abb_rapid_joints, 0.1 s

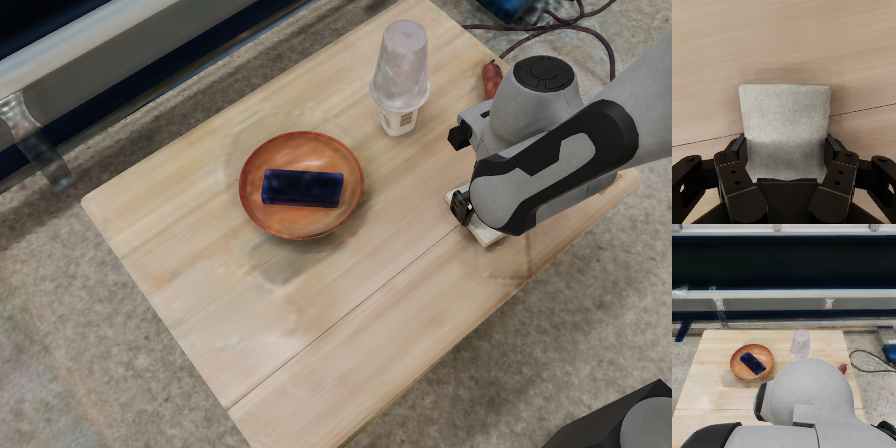R joints -6 13 -2 -149 4 162 -45, 433 -61 28, 1 1 -100, -21 -98 -1, 63. Camera 213 420 890, 37 -29 -89, -64 -77 -2
MoveAbsJ [-5.6,13.3,-2.0,-149.1,4.4,162.5,-44.7], vmax, fine, tool0;
g_MoveTo 62.6;

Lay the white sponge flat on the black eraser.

MoveAbsJ [-5.1,4.8,-3.1,-150.3,2.2,155.0,-43.1], vmax, fine, tool0;
g_MoveTo 63.0;
